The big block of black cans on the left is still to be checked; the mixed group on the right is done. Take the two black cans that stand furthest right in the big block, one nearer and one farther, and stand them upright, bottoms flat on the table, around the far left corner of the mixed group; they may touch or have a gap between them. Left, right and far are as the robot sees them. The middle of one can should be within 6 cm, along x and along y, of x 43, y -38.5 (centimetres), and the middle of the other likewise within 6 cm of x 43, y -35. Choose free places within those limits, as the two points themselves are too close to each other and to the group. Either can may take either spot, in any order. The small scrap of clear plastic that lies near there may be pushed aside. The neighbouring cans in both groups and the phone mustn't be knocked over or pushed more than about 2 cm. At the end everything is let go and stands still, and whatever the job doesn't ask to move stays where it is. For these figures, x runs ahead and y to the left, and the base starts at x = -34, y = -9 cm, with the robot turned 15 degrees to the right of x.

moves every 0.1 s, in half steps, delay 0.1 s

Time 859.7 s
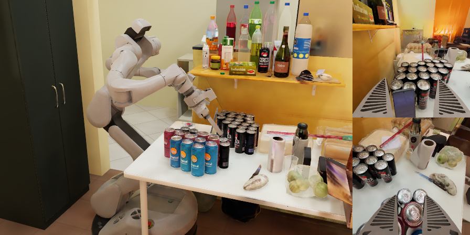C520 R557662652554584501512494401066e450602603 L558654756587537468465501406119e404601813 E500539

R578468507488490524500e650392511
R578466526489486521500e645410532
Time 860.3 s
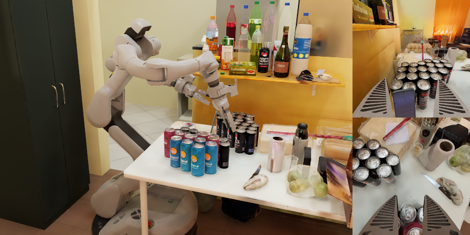C520 R572661660532595501526492404066e485585613 L558654756587537468465501406119e404601813 E500539

R532510563499486520500e583446571
R540498555498488516500
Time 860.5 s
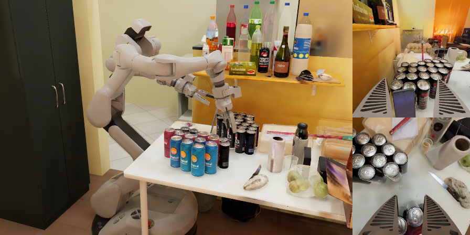C520 R575663667524597503531495405066e493581621 L558654756587537468465501406119e404601813 E500539

R536506561498488518500
R527514558498488518500
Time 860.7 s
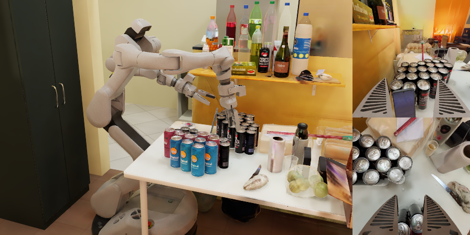C520 R578664672518598503535497406066e500579630 L558654756587537468465501406119e404601813 E500539

R518510547499490513500e544476582
R514506542499492509500e529462566
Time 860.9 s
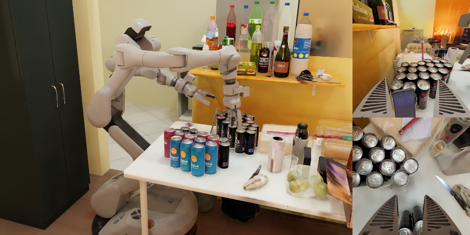C520 R579666676512599504539499408066e505577639 L559654756587537468465501406119e404601813 E500539

R518498531500494504500
R520496531500496504500
